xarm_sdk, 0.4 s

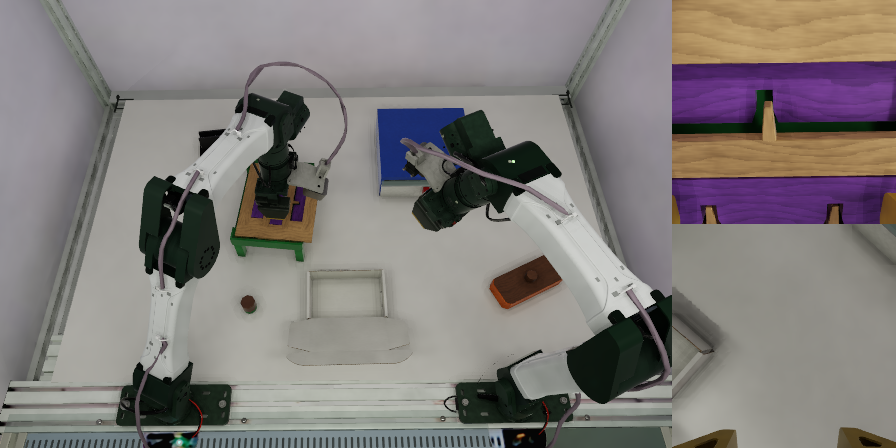R 282 -153 217, 32 29 -90, 67 -74 0, 32. L 386 122 95, -1 0 -100, -99 11 1, 68. Camera -168 6 954, 50 0 -87, -1 -100 -1
right.set_servo_cartesian([282.1, -153.4, 217.2, -179.8, -25.2, 41.8])
right.set_gripper_position(288)
left.set_servo_cartesian([385.9, 122.4, 95.1, 179.6, 0.1, -96.0])
left.set_gripper_position(617)

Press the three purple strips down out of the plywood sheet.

right.set_servo_cartesian([282.1, -153.4, 217.1, -179.8, -25.2, 41.8])
right.set_gripper_position(278)
left.set_servo_cartesian([387.8, 123.5, 99.4, 180.5, 0.1, -96.2])
left.set_gripper_position(629)
